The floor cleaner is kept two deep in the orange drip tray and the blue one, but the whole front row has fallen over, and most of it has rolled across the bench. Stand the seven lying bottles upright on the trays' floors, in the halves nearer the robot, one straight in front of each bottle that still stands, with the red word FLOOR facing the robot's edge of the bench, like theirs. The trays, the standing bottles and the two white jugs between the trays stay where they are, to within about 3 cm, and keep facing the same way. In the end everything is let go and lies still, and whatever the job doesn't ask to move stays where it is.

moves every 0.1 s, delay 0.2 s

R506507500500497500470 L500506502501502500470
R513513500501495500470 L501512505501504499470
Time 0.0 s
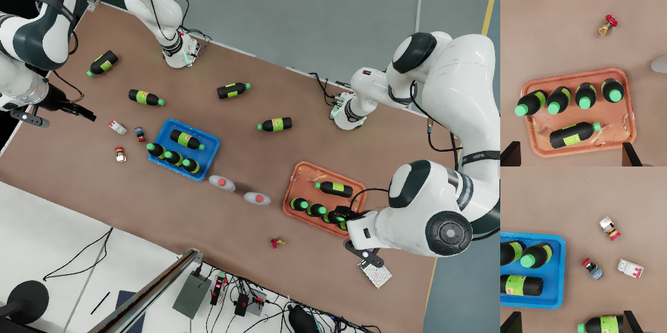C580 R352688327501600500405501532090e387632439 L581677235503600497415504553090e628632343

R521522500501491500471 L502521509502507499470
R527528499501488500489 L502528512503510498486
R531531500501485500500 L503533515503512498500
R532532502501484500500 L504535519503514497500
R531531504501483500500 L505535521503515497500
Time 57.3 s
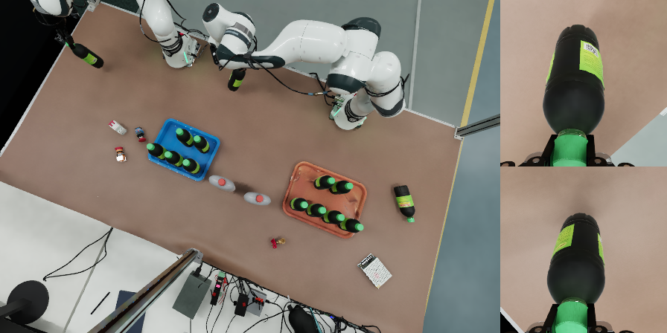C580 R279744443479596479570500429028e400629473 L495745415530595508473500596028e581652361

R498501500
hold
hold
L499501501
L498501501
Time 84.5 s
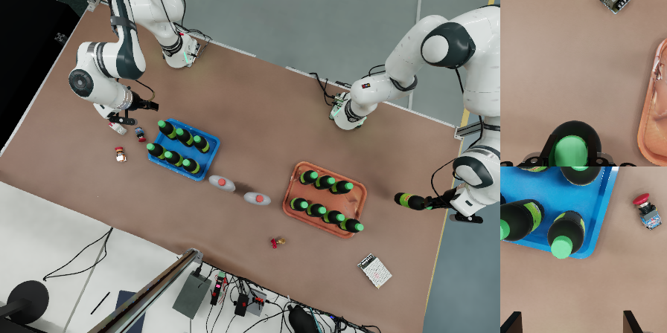C580 R390725352504597523401501514090e393629452 L690736246496597477401499517031e646628362

L452490511491525503490
L453493511492525503490
L454495511492525503490
L453498510493524504490
L453500510494524504490
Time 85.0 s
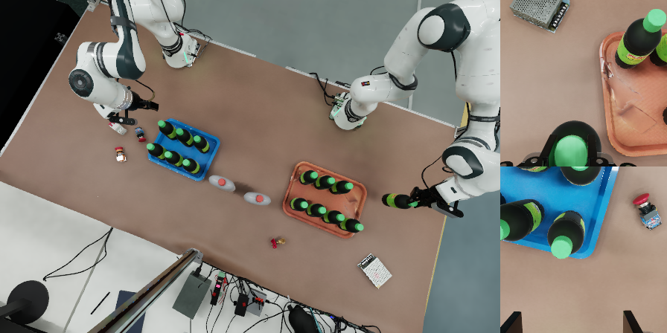C580 R390725352504597523401501514090e393629452 L672733249483594471412499548031e645627372

L453503511495524504490
L453505511497524503490
L454508511498523502490
L455509510499523502490
L459514509499521501490
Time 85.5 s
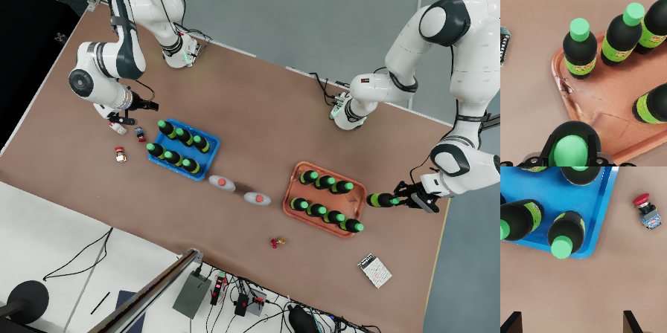C580 R390725352504597523401501514090e393629452 L655737252470592474432499574031e647628375

L464517507499519501490
L477515504500513500490
L486519501500511500490
L493521498501509500490
L496520496501507499490
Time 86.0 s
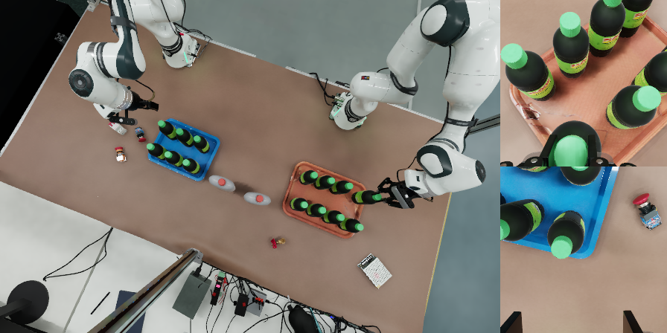C580 R390725352504597523401501514090e393629452 L640742256463591481454500589031e648628373

L498520495501504499490
L499518494
L500516493
L501512494
L502511495
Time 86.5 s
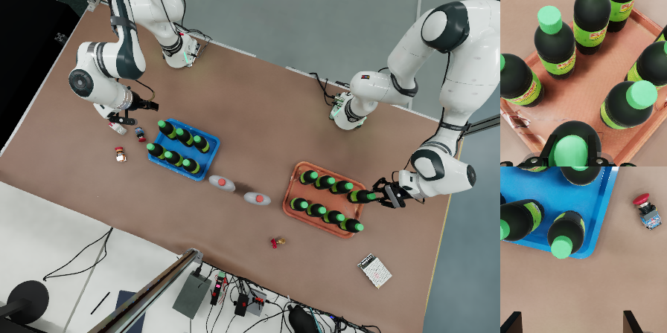C580 R390725352504597523401501514090e393629452 L638748256461591484461499592031e648628369

L502511495
L502511495
L502511496
L502512496
L502510496
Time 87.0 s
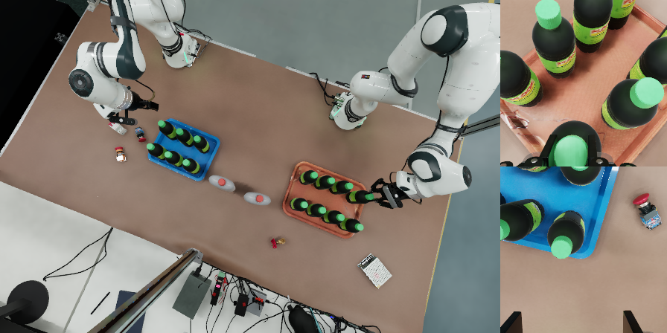C580 R390725352504597523401501514090e393629452 L638751256461591484461499592031e647628366

L502508495
L502505495
L502504495
L502503495
L502503495
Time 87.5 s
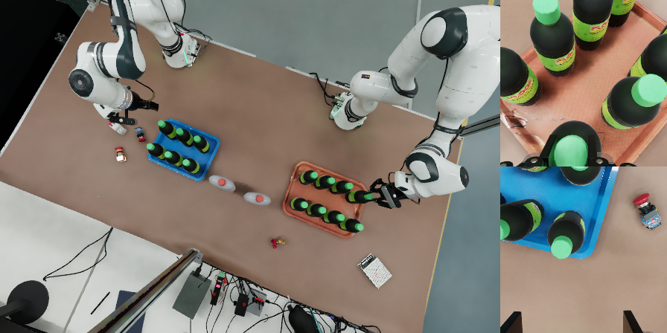C580 R390725352504597523401501514090e393629452 L638753256461591484461499592031e647628365

L502503496
L501502496
L501501497
L501501497
L501501497
L500501498
hold
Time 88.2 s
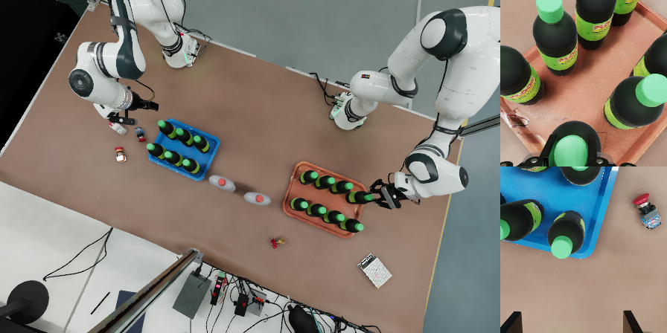C580 R390725352504597523401501514090e393629452 L638753255462591484460499592031e647628364

L500501500500500500529
L500501501500500500529
L500501501500500500529
L500502502501501500523
L500503503501501500510
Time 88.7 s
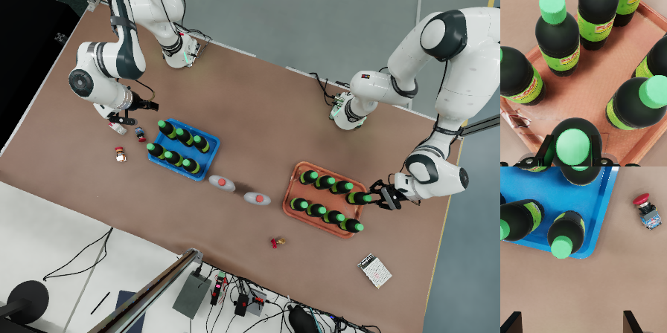C580 R390725352504597523401501514090e393629452 L638753254462591484460500592043e647628363

L500503504
L500503504
L500502503
L500501503
L500501503
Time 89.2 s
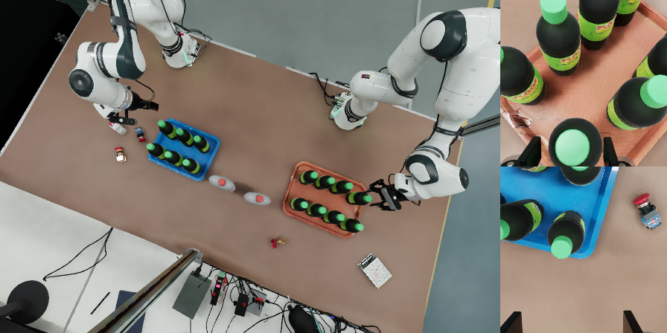C580 R390725352504597523401501514090e393629452 L638753254462591484460500592059e647628363

L500500502
hold
L502491502
L503483502
L506471503500500499500
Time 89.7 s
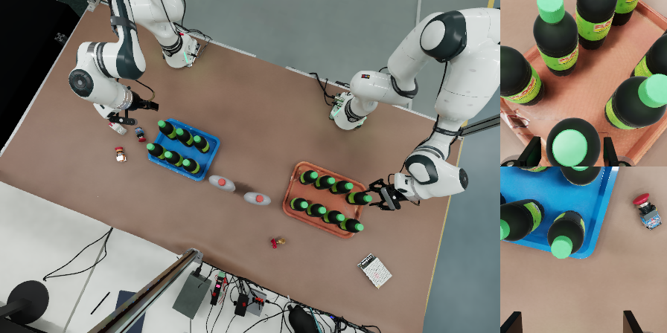C580 R390725352504597523401501514090e393629452 L638754255462591485461499592059e647628363

L509461504500499497500
L512452507501499494530
L513447510502498492530
L515447512503498490530
L518449513503498489518
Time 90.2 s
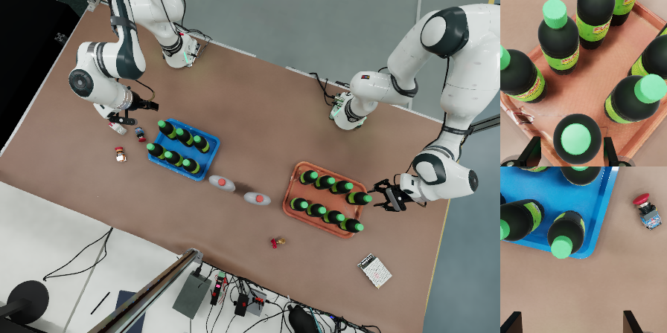C580 R390725352504597523401501514090e393629452 L640746255464592487463498593066e647628367

L521453514503498488505
L523457514503497488500
L521463513502497490500
L519468511501497491500
L514477509501497493500
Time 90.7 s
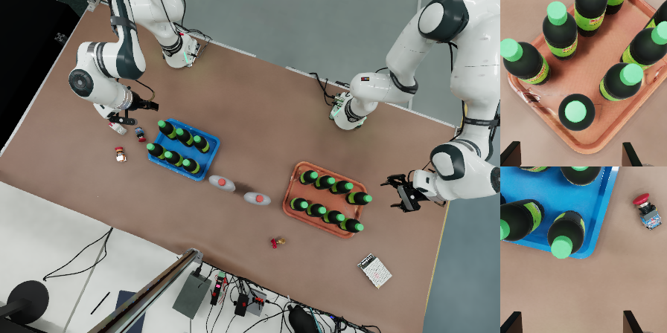C580 R390725352504597523401501514090e393629452 L646731258474596492463498593089e647628376

L510485507500497495500
L506490506500497496500
L505492506500497496500
L505492506500497496500
L505492506500497496500
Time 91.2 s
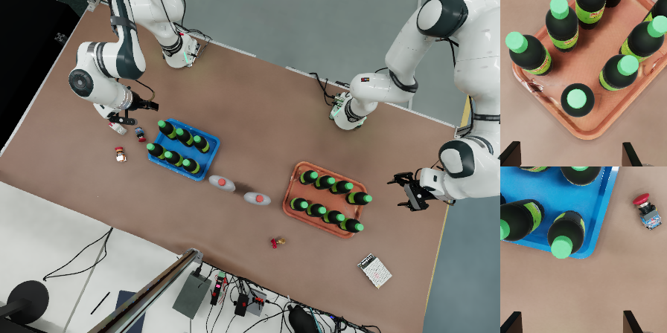C580 R390725352504597523401501514090e393629452 L649726259478597492463499593089e646628379

L504492505499498497500
L502494504
L501497503
L500501503
L500503502
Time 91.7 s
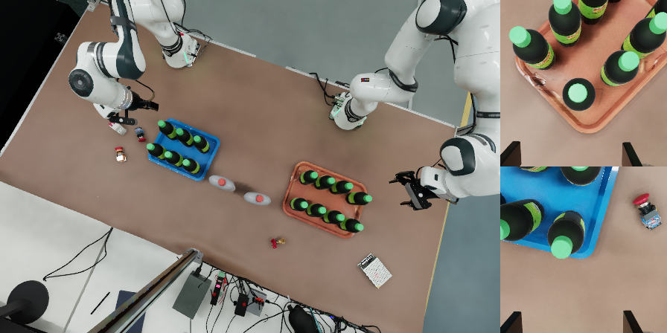C580 R390725352504597523401501514090e393629452 L650723260481598492461500592089e646628381

L499504502
L499503500
L500502499
hold
L500500498
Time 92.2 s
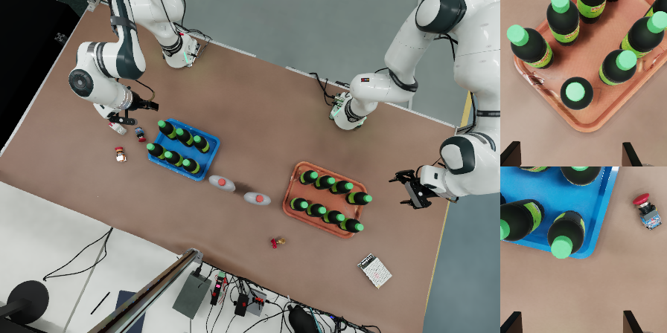C580 R390725352504597523401501514090e393629452 L650724261481598492461500592089e646629382

L500500498
hold
hold
hold
hold
hold
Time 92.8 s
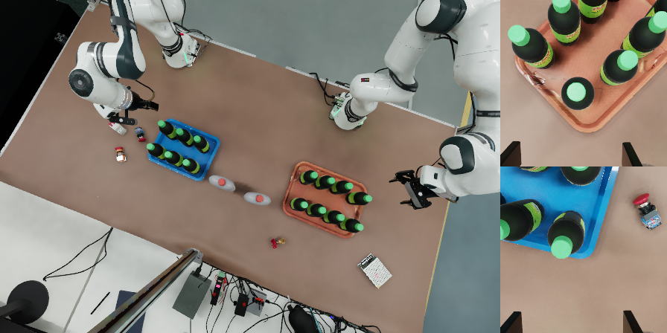C580 R390725352504597523401501514090e393629452 L650724260482598492461501592089e646629382

hold
hold
hold
hold
hold
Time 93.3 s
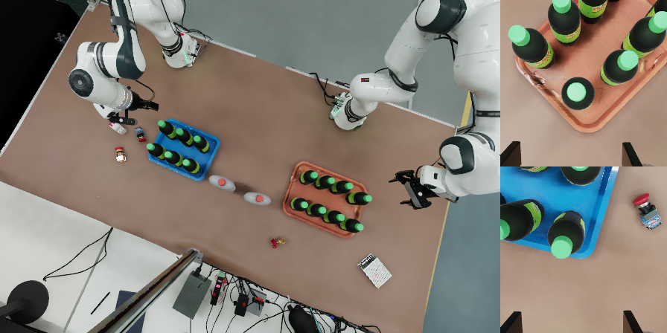C580 R390725352504597523401501514090e393629452 L650724260482598492461501592089e646629382

hold
hold
hold
hold
hold
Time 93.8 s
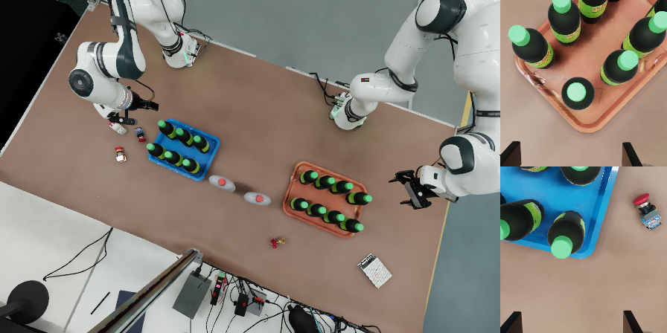C580 R390725352504597523401501514090e393629452 L650724260482598492461501592089e646629382

done
